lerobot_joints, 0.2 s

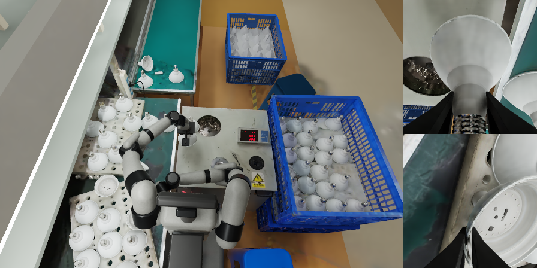R joints -35 5 -90 -113 -57 -29 -69, 60 217 177, -28 33 -90, -60 67 43, 6. L joints -57 23 -59 -73 -58 -43 -60, 533 64 182, 24 0 -97, -5 100 -1, 32. Camera -165 -33 1354, 51 1 -86, 5 -100 2
{"right_j1.pos": -35.4, "right_j2.pos": 4.6, "right_j3.pos": -90.5, "right_j4.pos": -113.3, "right_j5.pos": -56.7, "right_j6.pos": -28.6, "right_j7.pos": -69.3, "right_grip.pos": 6, "left_j1.pos": -57.5, "left_j2.pos": 22.8, "left_j3.pos": -58.6, "left_j4.pos": -72.7, "left_j5.pos": -57.9, "left_j6.pos": -43.3, "left_j7.pos": -59.5, "left_grip.pos": 36}

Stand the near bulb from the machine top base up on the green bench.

{"right_j1.pos": -35.4, "right_j2.pos": 4.6, "right_j3.pos": -90.5, "right_j4.pos": -113.3, "right_j5.pos": -56.7, "right_j6.pos": -28.6, "right_j7.pos": -69.3, "right_grip.pos": 0, "left_j1.pos": -57.7, "left_j2.pos": 22.9, "left_j3.pos": -58.7, "left_j4.pos": -72.7, "left_j5.pos": -57.8, "left_j6.pos": -43.5, "left_j7.pos": -59.9, "left_grip.pos": 22}
